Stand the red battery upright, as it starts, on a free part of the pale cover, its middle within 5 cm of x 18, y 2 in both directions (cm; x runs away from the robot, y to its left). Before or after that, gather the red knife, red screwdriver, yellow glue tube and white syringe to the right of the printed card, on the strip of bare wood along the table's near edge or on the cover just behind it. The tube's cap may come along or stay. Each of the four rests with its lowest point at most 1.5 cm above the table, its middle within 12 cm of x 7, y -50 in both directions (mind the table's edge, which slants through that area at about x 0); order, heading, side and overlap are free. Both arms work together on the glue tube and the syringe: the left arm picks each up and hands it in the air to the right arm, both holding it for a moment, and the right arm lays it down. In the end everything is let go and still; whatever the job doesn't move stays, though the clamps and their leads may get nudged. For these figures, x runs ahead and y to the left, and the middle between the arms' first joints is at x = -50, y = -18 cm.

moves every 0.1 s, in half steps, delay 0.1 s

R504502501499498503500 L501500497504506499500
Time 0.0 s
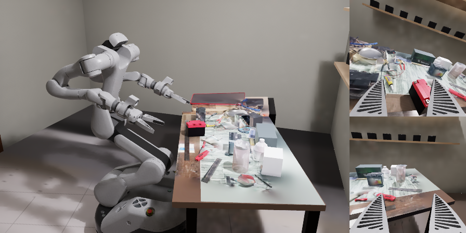C520 R485653632588534466466495406119e339617707 L526658754587537466477469408119e369614799

R509504501499496504500 L502500495510510499500
R520506503496490508500 L505500485516520496500e533516575
R528508507495484510500 L508500482523526494500e549520595
R535508509495482510500 L508502476528530494500
R539508507495484510500 L510502475526532495500
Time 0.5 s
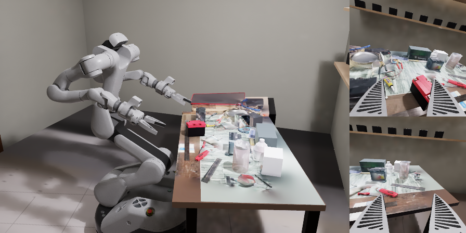C520 R488657633588540473474491404119e342625700 L527659753582540459463482409119e376617811

R539508507495486510500 L511498473525532493500
R539508507495484510500 L510498473525532493500
R539508507495484510500 L509502478527532492500
R540508505495486510500 L512502479527530492500
R539510503495486510500 L512504479528530494500
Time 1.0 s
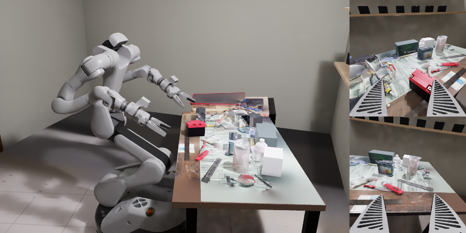C520 R496660636586547482487487402119e351640684 L529660748572546449441503419119e390622826

R539510503495484510500 L512502481528530494500e600490571
R537510502495484510492e564530407 L513502483529530492500e603478567
R536510500495486510492 L510504480528532494500
R535510498493488511491 L510504481528532494500
R538512505496486512495 L512502481527530492500
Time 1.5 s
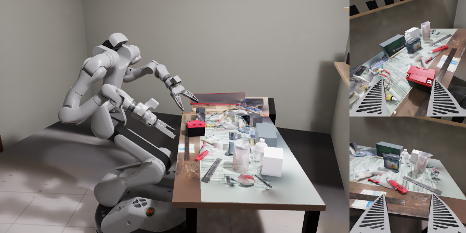C520 R505665637582557492503483401110e368649661 L531662744559557443422525443119e416619843

R538512505496484512491 L511504483529530492500
R537510504495484510494 L512504485530530494500
R536512504493486511491 L514502485530530494500
R535512498494488513494e552450379 L516500486529530492500
R536512494492488513491e559448392 L514502485529532492500
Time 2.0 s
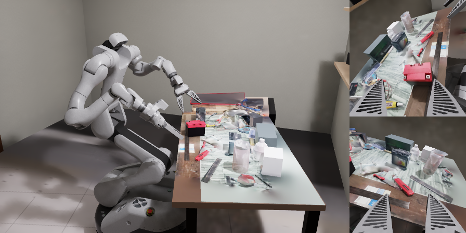C520 R514669641576564503518483403094e382648641 L533663739547569445412539473119e441607849

R538510488491486512494e562454412 L513502483527532492500
R542506487491486510491 L514502485527530492500
R540506498493486511494 L514502485529530492500
R540504498495486510491 L515500484529532492500
R540504494494486508494e552442439 L513500483528532494500
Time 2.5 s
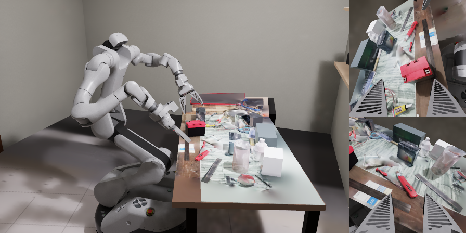C520 R521674643568573509531481407080e395639624 L536665736538578451411546504119e461592849

R541504496494486508491e551436441 L514502485528530494500
R543500485493488509494 L516500486529530492500e572460464
R545496488494488506491 L534476482526532484500
R547494489494488506494 L542466474527536482500e585550463
R545500495494486508494e561450474 L541464466530542483500e595560451
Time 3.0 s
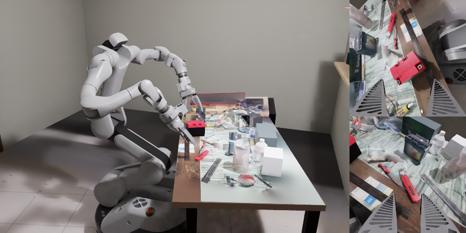C520 R528681645556581515547484413063e409626612 L535672735527589463416541537119e478580840

R549496493494488506500e560450477 L538464457532544482500e601552438
R553490487495488504500 L540466456532544482500e602508434
R549494493496486506500 L538466459528542484500e595456432
R544500499495484510500 L544466467528538484500e583422434
R543504502495482510500 L546468475528536484500e577410430
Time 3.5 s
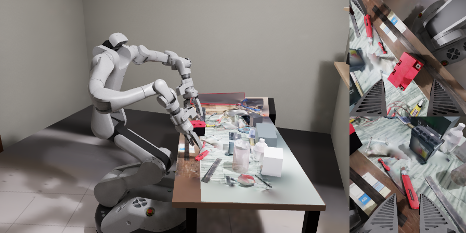C520 R535687645544588519560487421058e424618609 L536674731521595478434531569119e496584829

R543502502494478513500 L546470475528536484500e569406424
R537504502495476515500 L544470476526534482500e555414427
R536488500496484506500 L541464477514522485500
R528492501496484506500 L527478480513520489500
R513508502496482512500 L510502492519522493500
